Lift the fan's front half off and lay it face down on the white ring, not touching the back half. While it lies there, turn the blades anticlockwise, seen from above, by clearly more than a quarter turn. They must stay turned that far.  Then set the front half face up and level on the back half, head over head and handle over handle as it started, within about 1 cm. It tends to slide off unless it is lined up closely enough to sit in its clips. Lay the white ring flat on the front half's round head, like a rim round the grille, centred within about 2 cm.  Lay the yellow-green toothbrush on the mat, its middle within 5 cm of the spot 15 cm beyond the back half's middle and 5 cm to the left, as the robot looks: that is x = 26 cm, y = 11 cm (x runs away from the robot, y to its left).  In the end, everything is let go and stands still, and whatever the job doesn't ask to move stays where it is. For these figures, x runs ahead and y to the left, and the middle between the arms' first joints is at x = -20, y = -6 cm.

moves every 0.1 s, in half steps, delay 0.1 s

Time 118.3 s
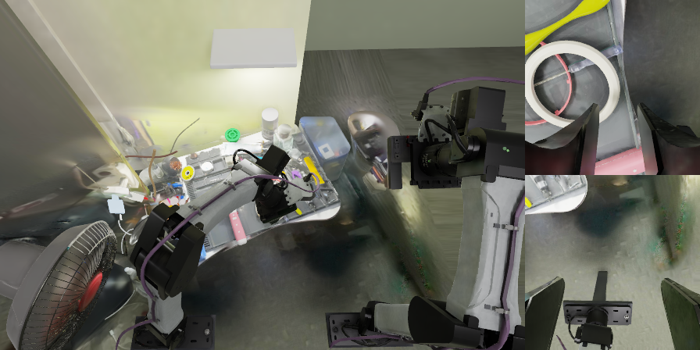C561 R574640324498589546600500503087 L505703328544590500518491402034

L508536503
L507532502
L504530500499498503500
L503524501
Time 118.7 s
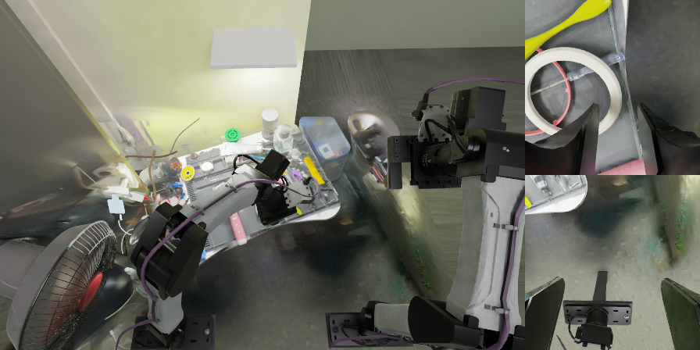C561 R574640324498589546600500503087 L505706328545590501518492402034

L503520501
L500518500497498503492
L500518500497498503492
L500518500497498503491
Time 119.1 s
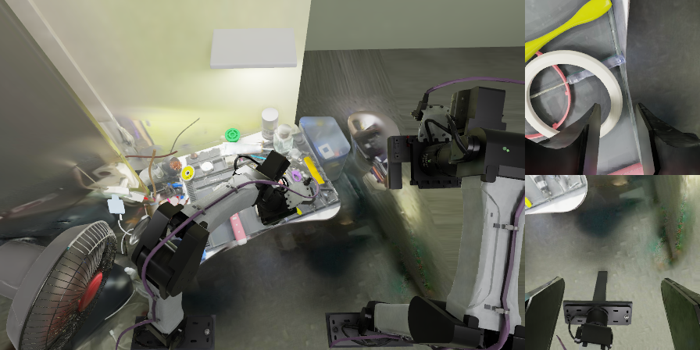C561 R574640324498589546600500503087 L506707328545589501517492402027

L499518498497498503495
L500516500497498503484
L500508500499498503486
L499504503499498503489
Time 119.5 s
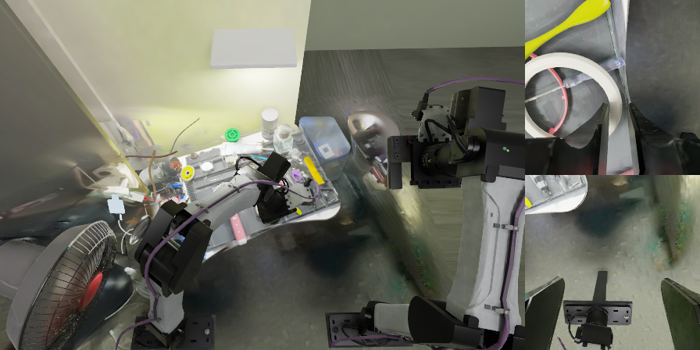C561 R574640324498589546600500503087 L506709328544590499518491402009

L499500503501498502493
L499498503500498500495
L499498503500500500493
hold
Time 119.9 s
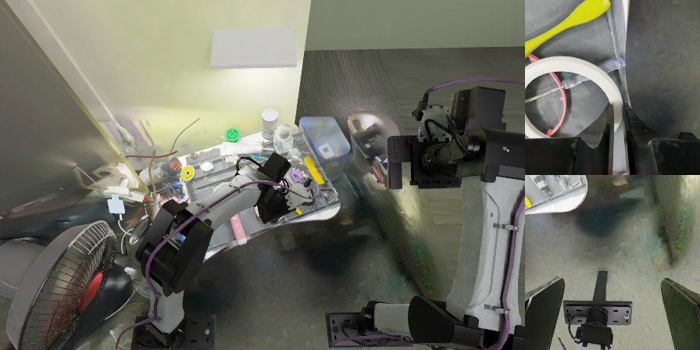C561 R574640324498589546600500503087 L506709328543590499518491402008

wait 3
L493486498499502503493
L485474495498506505493
L473454496501514504493
L463438497504520505493
L442430499510532505493
L426418507516538502493
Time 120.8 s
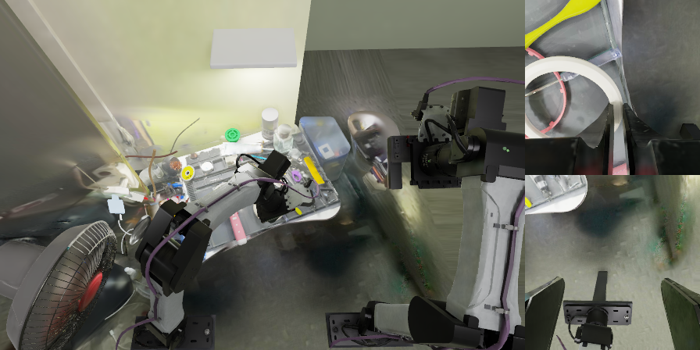C561 R574640324498589546600500503087 L503707328540592496512490401008

L409422509520542501493
L403430510522544500493
L415448503518540502493
L413466491515542505493
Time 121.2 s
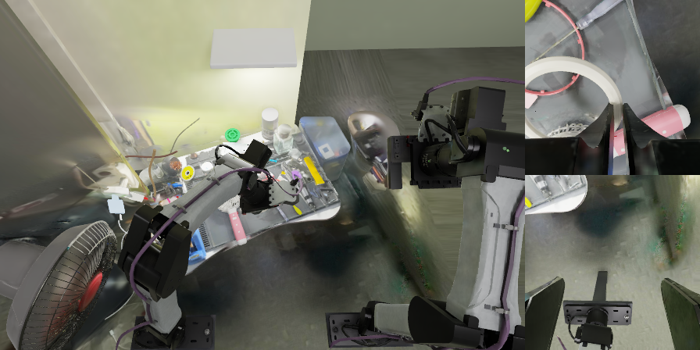C561 R574640324498589546600500503087 L490698333539592499496501400008

L412476483513544506493
L411478481511542506493
L431474484510532503493
L444474483510526503493
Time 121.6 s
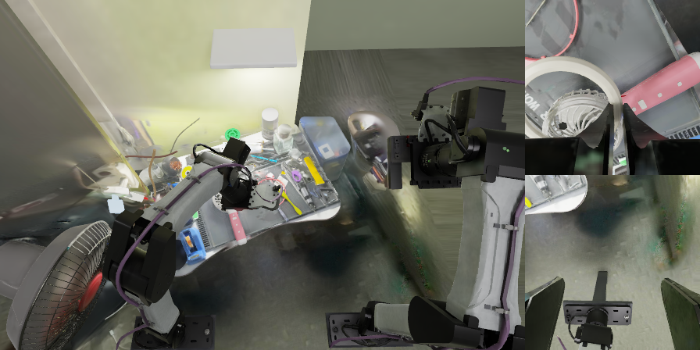C561 R574640324498589546600500503087 L478698334536593498480505402008

L452476480507522502493
L452478480505518502493
L454478481503514503493
L462478478503512501493
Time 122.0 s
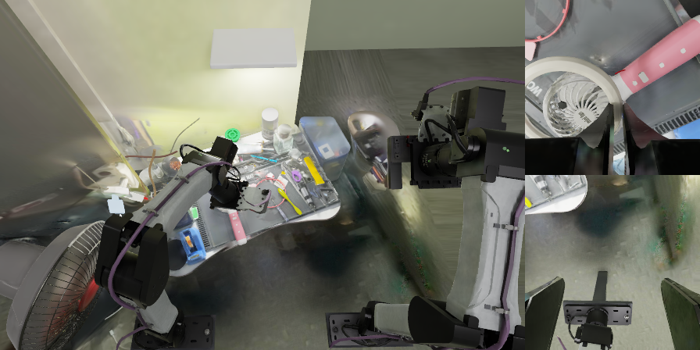C561 R574640324498589546600500503087 L473697335535593498472509404008

L467480476503512501493
L467478476503510501493
L468478478503508501493
L468478478501508502493
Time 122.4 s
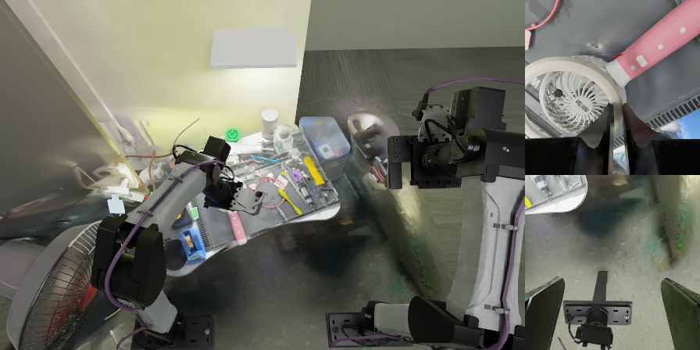C561 R574640324498589546600500503087 L470697335535594499469510405008

L474480476500506500493
L479480474500506500493
L485480473
L488480475
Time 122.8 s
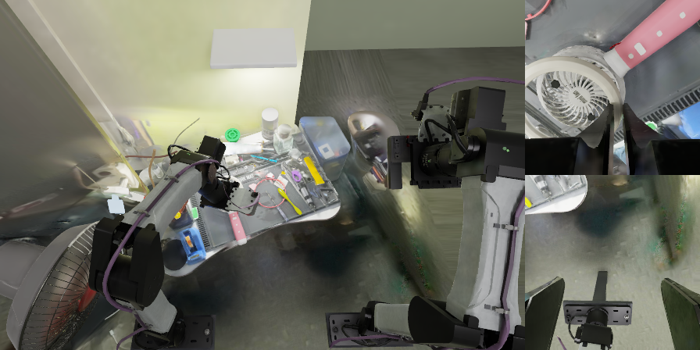C561 R574640324498589546600500503087 L468697335534594499467511406008

L488480475
L488480475
L490482478
L495490487
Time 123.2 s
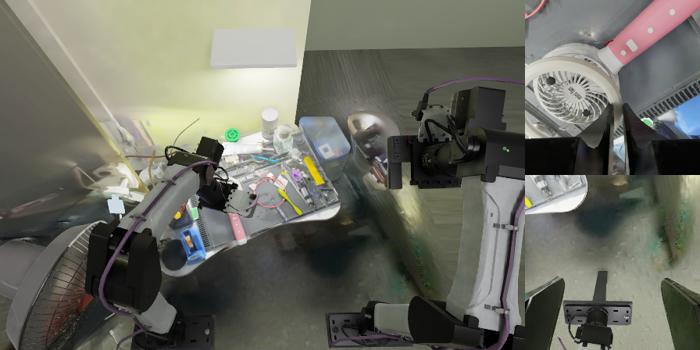C561 R574640324498589546600500503087 L467694333535594499466511406008

L497500493
L500504496
L501504497
hold
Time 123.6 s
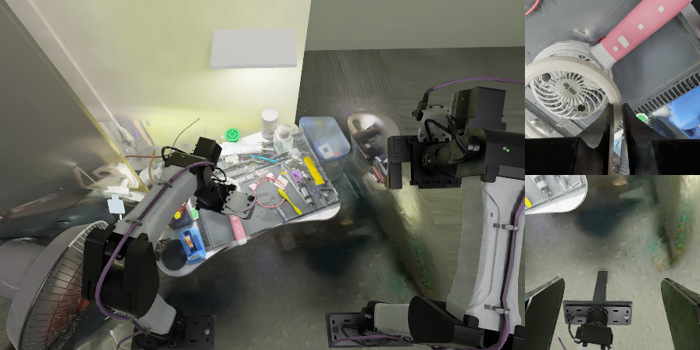C561 R574640324498589546600500503087 L466694332534594498466511407008

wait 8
L506516510497500499493
L510530520497500497493
L509538522494500496493
L510540526494500496493
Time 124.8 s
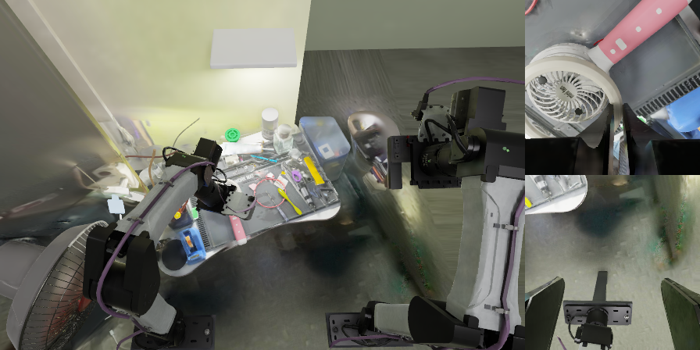C561 R574640324498589546600500503087 L466697332534594495466507406008

L507528525
L507518525
L507510525506502498493
L504508522
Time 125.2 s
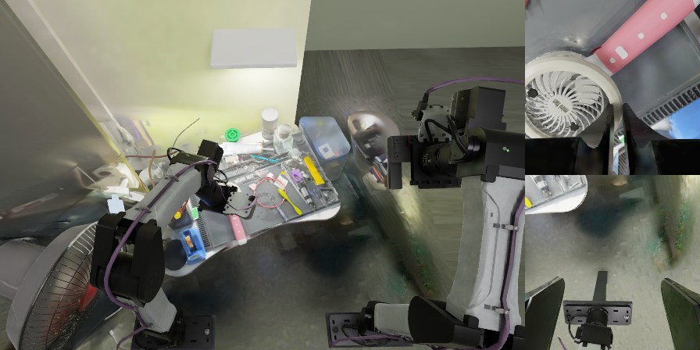C561 R574640324498589546600500503087 L467700332535593493467505406008

L505510519
L505508518
L504508516502500499515
L503508514502500499515
L503494507500502500513
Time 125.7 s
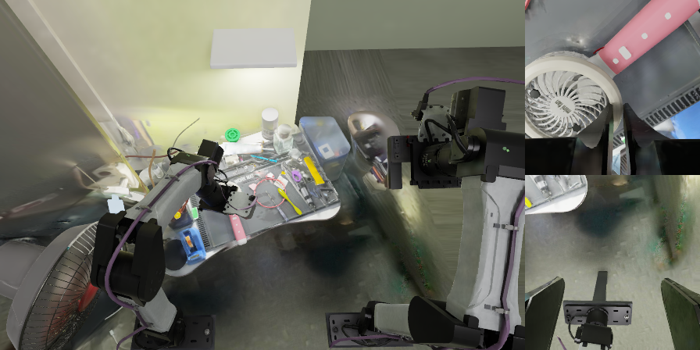C561 R574640324498589546600500503087 L467701333535593492466505406021

L503478503500504500500
L523464504501512502500
L541456501500520504500
L565464501498526505500
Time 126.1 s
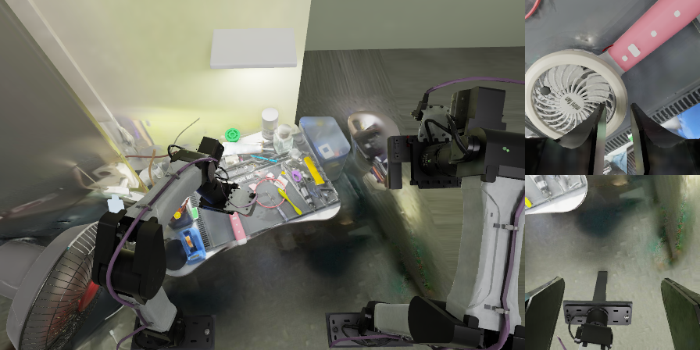C561 R574640324498589546600500503087 L469697336536593495464509407022

L580480497497530508500
L582492496495530510500
L551498493495522510500
L548498497497520510500
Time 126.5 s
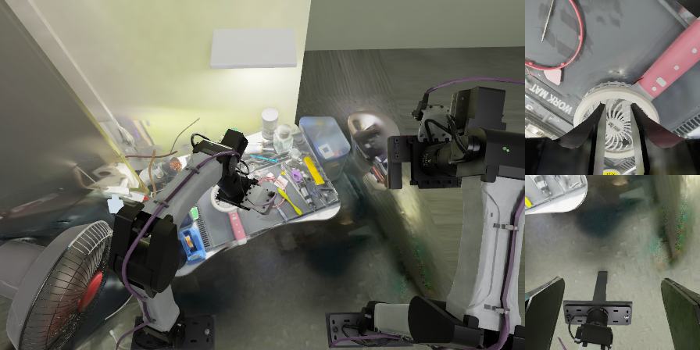C561 R574640324498589546600500503087 L484695338535593490450510414022

L553498499498522511500
L571498505499528513500
L559500499498524511500
L554508494498522511500
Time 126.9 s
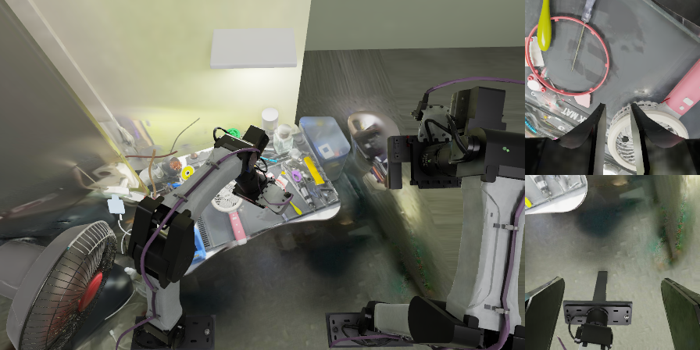C561 R574640324498589546600500503087 L495695340532594488440510421022

L552514495499522513500
L563518503499524513500
L555518498498520511500
L545516494498518511500
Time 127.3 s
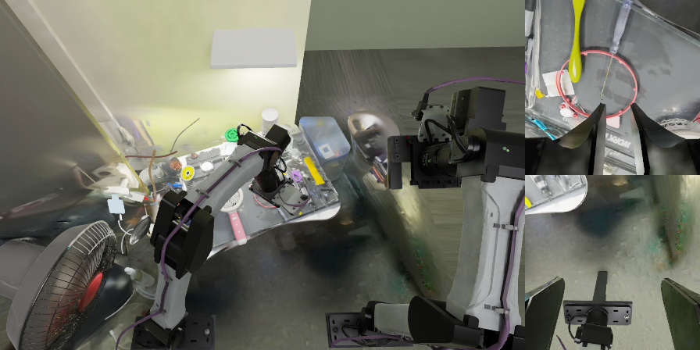C561 R574640324498589546600500503087 L506697342530594485432510427022

L531512492498514511500
L532510499500514511500
L529514493500514511500
L522514490498512511500
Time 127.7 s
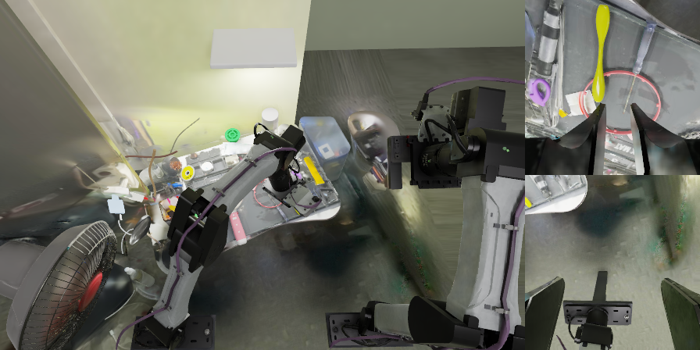C561 R574640324498589546600500503087 L513699343528595484428510432022

L515512490498510511500
L512508493500508511500
L510508492500508511500
L509508490500508511500
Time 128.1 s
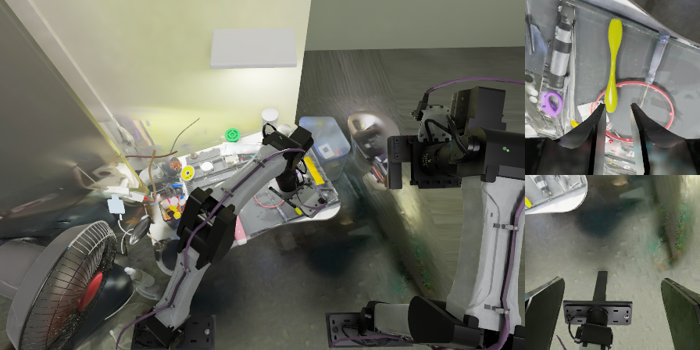C561 R574640324498589546600500503087 L516700344527595484426510434022

L511510489498508511500
L507510491498508511500
L502508489497506510500
L495508487497506510500
